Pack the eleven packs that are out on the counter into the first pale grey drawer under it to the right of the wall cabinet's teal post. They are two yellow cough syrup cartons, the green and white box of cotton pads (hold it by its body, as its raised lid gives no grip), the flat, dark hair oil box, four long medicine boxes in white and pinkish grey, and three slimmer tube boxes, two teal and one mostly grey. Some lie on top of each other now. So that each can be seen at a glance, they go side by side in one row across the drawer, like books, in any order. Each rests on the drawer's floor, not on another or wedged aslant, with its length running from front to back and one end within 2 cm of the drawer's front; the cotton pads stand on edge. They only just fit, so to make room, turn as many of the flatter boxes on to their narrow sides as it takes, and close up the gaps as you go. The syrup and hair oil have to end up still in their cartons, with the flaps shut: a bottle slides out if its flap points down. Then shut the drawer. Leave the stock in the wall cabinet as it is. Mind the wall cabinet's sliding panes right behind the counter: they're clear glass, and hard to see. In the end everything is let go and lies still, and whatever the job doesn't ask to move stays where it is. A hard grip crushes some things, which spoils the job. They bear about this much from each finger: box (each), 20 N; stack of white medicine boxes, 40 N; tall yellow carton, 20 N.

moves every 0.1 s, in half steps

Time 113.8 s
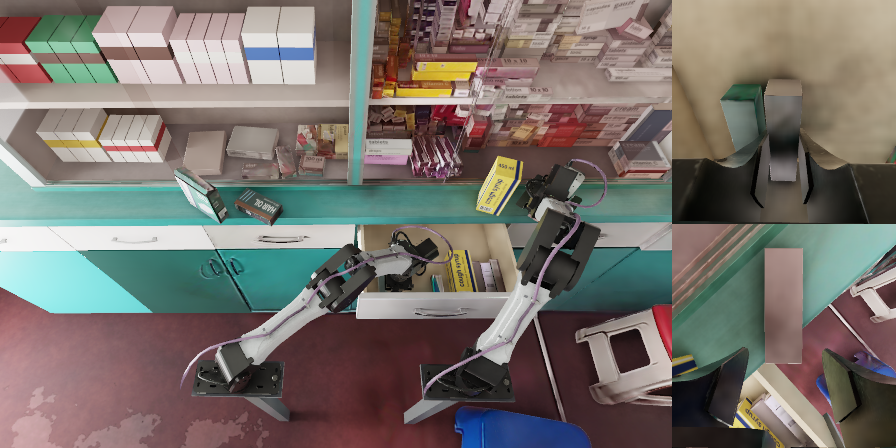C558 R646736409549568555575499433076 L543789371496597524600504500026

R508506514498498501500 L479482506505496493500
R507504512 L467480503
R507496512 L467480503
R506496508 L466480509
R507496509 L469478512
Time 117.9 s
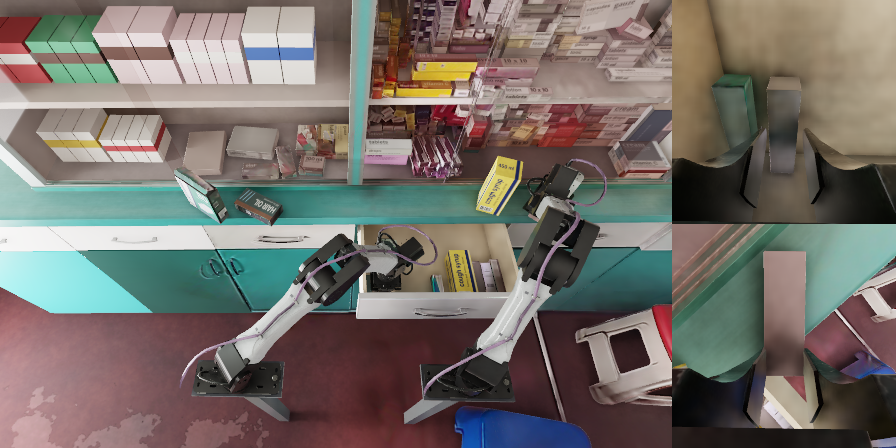C558 R648739411548569554575499434036 L534785370497597526600502502037

R489418460501498502500 L501420494501500489500
R472410445505494506500 L496422488500500484500
R456406438510488510500 L498428484498500478500
R451418442513488510500 L505442483497502477500
R443436443513484513500 L517440489498502471500
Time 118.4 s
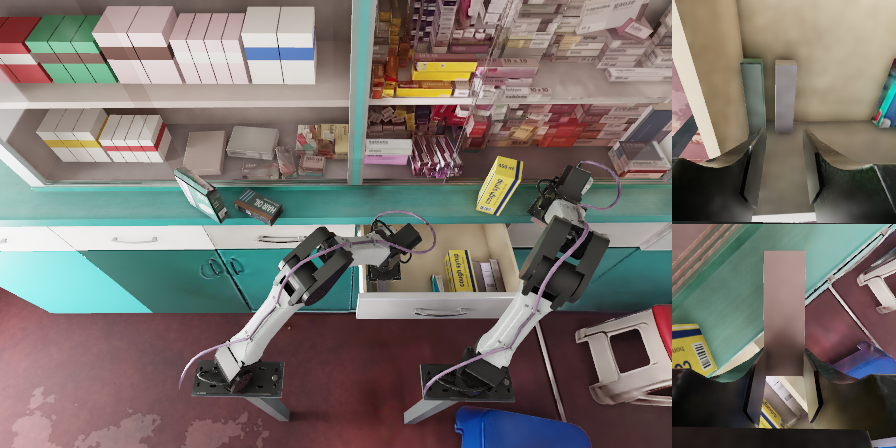C558 R643729400541572556577505437035 L532764371506595529600493503037

R435452444512482516500 L529436498500502467500
R429460442511480517500 L531430501500502464500
R427458443514480517500 L535424508501502463500
R424456446515478516500 L537422511500502462500
R424456446516478518500 L538424513500502462500
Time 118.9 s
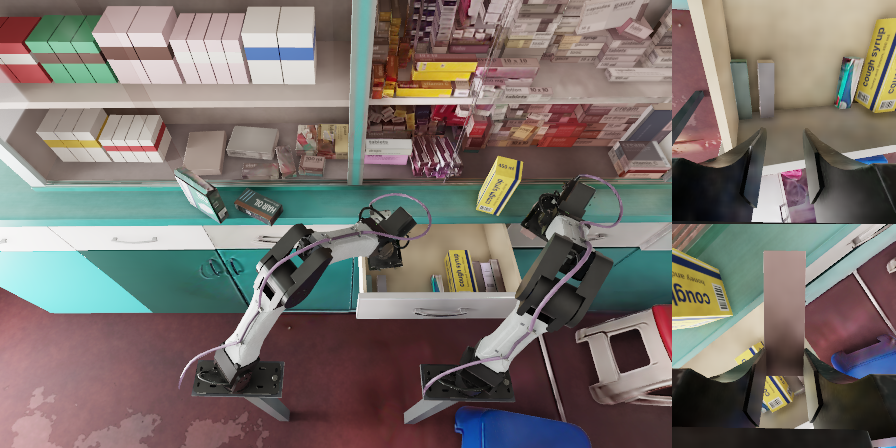C558 R631726388526574562581517444035 L535747374521592533597476504037

R419460449516478518500 L537426511499502463500
R416464455518476519500 L537426511499502463500
R411466455516476520500 L538424513499502463500
R407468466516476520500 L542418515499502460500
R403468474516474520500 L545412518501502459500
